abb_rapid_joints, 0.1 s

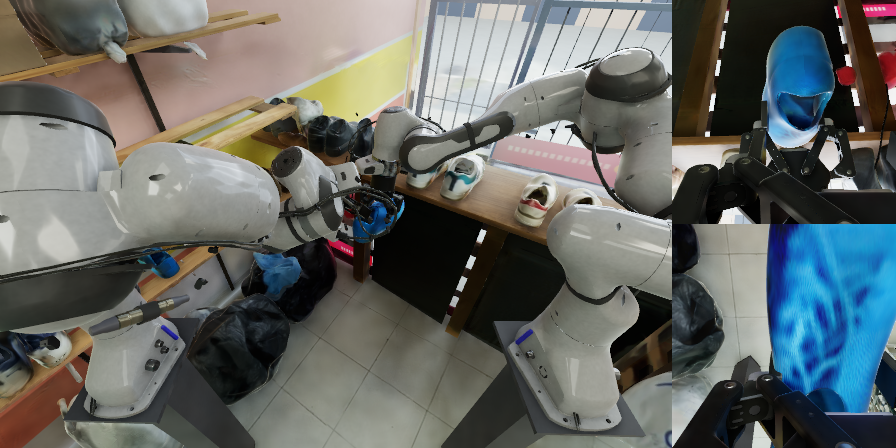R joints 150 -65 -107 -117 -65 118 -72, 427 -110 58, -13 8 -99, -56 -83 1, 69. L joints -137 45 68 -131 -97 169 44, 341 -28 163, 52 -37 -77, 60 80 2, 89. Camera -331 -22 720, 74 5 -67, 3 -100 -4
T_ROB_R: MoveAbsJ [150.1,-65.2,-107.3,-117.0,-64.6,118.3,-71.7], vmax, fine, tool0;
T_ROB_R: g_MoveTo 69.2;
T_ROB_L: MoveAbsJ [-136.7,44.9,68.4,-131.3,-97.3,168.7,43.5], vmax, fine, tool0;
T_ROB_L: g_MoveTo 88.6;

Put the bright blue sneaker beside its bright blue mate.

T_ROB_R: MoveAbsJ [151.8,-65.1,-106.4,-115.2,-63.0,116.5,-70.7], vmax, fine, tool0;
T_ROB_R: g_MoveTo 42.8;
T_ROB_L: g_MoveTo 88.8;
